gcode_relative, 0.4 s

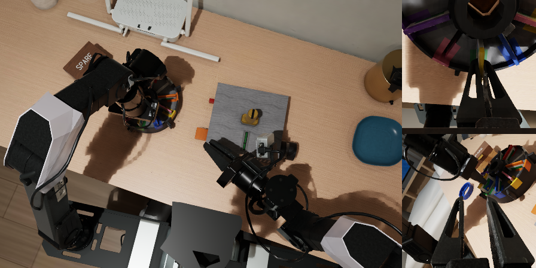R 244 29 182, 51 85 -10, 51 -39 -77, 22. L 303 219 79, 2 0 -100, 0 -100 0, 4. Camera 99 21 929, 22 5 -98, 21 -98 0

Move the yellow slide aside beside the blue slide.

T1 G91 G1 X0.0 Y0.0 Z0.0 A0.0 B0.0 C0.0 S22.4
T2 G91 G1 X-0.2 Y-0.6 Z-4.3 A0.0 B0.0 C0.0 S0.0
